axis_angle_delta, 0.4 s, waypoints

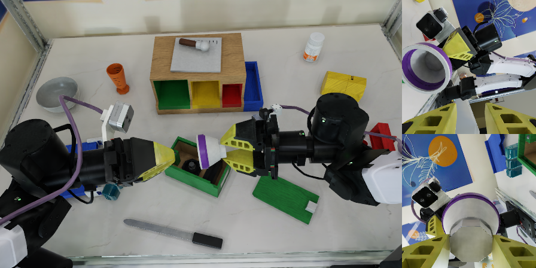R 211 -13 173, 7 99 -11, -32 -8 -95, 33. L 173 84 223, 16 -99 -5, -29 -9 95, 22. Camera -41 14 619, 54 4 -84, -1 -100 -5

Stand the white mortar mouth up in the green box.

right position: -1.3 -0.3 2.4; rotation: 0.56 -0.69 0.46 9.7; gripper: 0.0
left position: -0.1 -0.2 0.7; rotation: -0.31 -0.95 -0.01 1.5; gripper: 2.2
